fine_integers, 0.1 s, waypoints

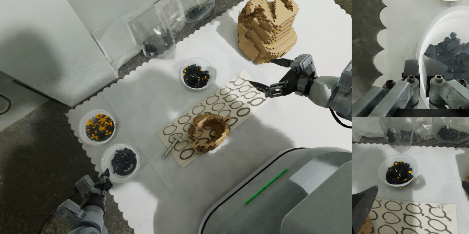R 309 -208 248, 81 12 -57, 14 -99 0, 101. L 373 396 40, 54 -26 -80, -1 -95 30, 5. Camera 244 164 790, 18 -13 -97, -60 -80 0
30854,-20839,24792,-27188,-1943,-14170,10140,37302,39637,4036,27279,1168,7989,517

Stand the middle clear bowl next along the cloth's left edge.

30853,-20839,24791,-27188,-1943,-14169,10140,37302,39637,3836,27285,1199,7994,3008
